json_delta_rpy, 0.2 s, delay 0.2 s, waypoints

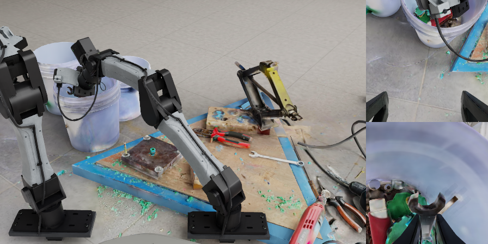R 457 253 139, 47 53 -71, 82 2 57, 16. L 261 359 292, 50 -24 -83, -42 -91 1, 73. Camera -747 -125 835, 83 1 -56, 2 -100 0

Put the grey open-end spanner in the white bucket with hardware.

{"right": {"position": {"x": 5.2, "y": 10.0, "z": -6.3}, "rotation": {"roll": 3.2, "pitch": -0.1, "yaw": 1.4}, "grip": 0.01}, "left": {"position": {"x": -0.4, "y": -0.9, "z": 0.7}, "rotation": {"roll": 0.3, "pitch": 0.5, "yaw": 0.0}}}
